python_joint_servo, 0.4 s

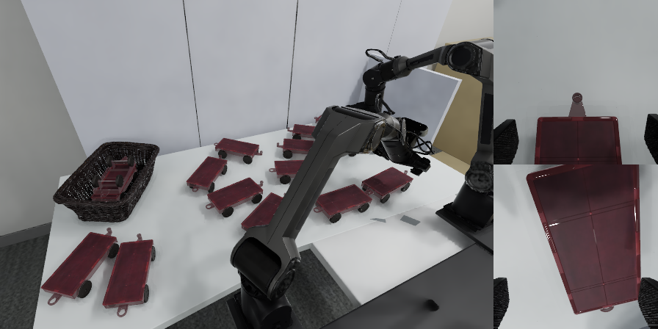R joints 5 112 -79 -15 62 -50, 376 -325 88, 0 -21 -98, 88 -47 10, 93. L joints -69 137 -107 -20 24 31, 189 -281 89, 9 -68 -73, -99 -14 1, 93. Camera -229 435 569, 74 -33 -58, -41 -91 0
right.servo_j([0.083, 1.959, -1.373, -0.267, 1.074, -0.871])
right.gripper.move(0.093)
left.servo_j([-1.213, 2.387, -1.863, -0.351, 0.414, 0.537])
left.gripper.move(0.093)

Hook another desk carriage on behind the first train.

right.servo_j([0.089, 1.990, -1.435, -0.330, 1.098, -1.005])
left.servo_j([-1.219, 2.389, -1.874, -0.334, 0.403, 0.521])
